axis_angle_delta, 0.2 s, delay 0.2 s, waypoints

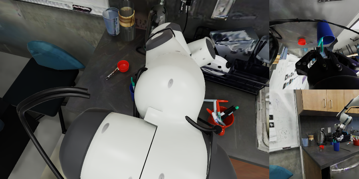R 451 130 140, -6 69 -72, -100 0 8, 32. Camera 14 -17 836, 47 17 -86, 31 -95 -2

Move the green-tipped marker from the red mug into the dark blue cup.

position: -0.1 -2.4 8.1; rotation: -0.59 0.76 0.26 1.3; gripper: 3.2
